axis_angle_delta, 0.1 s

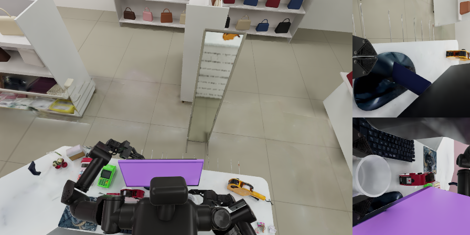R 116 -108 164, 8 86 -50, 100 -10 -1, 64. L 368 176 101, -19 -80 -57, -97 24 -1, 2. Camera -108 -24 1337, 56 -1 -83, 2 -100 3

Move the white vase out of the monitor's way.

right position: 0.0 -0.1 1.2; rotation: 0.22 -0.83 0.51 0.4; gripper: 2.3
left position: -0.2 0.2 1.1; rotation: 1.00 0.00 0.04 0.1; gripper: 0.0
